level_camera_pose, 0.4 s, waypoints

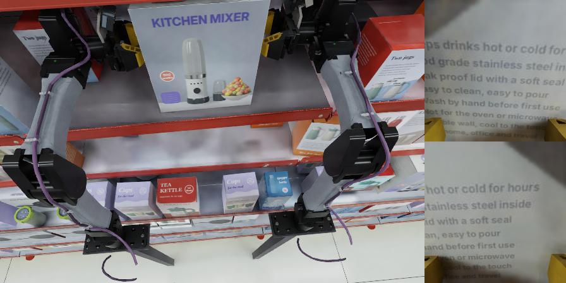R 103 374 528, -100 0 -5, -5 1 100, 68. L -167 378 502, 100 1 9, 9 -5 -99, 66. Camera 840, -1 86 51, 100 2 0
R526594382400500495495501600068 L458594376600501509509495401066

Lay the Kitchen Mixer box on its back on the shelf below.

R521591375401499490490490599068 L463592367600500503503509400066
